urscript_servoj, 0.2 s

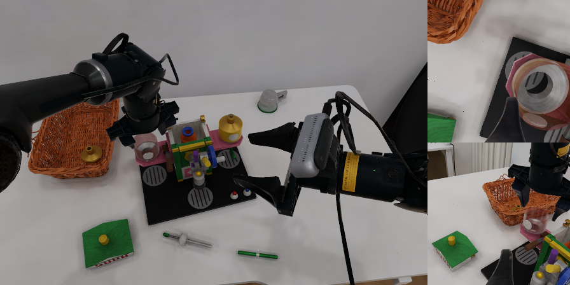R joints 12 84 -21 -60 -55 18, 263 -89 307, 46 83 -30, 89 -45 12, 67. L joints -32 128 -100 20 58 -72, 430 98 180, 22 15 -96, 45 -89 -4, 66. Camera 8 -5 695, 60 -7 -80, -11 -99 0
servoj([0.2174, 1.4617, -0.3640, -1.0512, -0.9596, 0.3075]) # right
rq_move(83) # right
servoj([-0.5669, 2.2294, -1.7401, 0.3406, 1.0171, -1.2494]) # left
rq_move(88) # left

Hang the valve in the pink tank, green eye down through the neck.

rq_move(85) # right
servoj([-0.5663, 2.2161, -1.7369, 0.3238, 1.0259, -1.2269]) # left
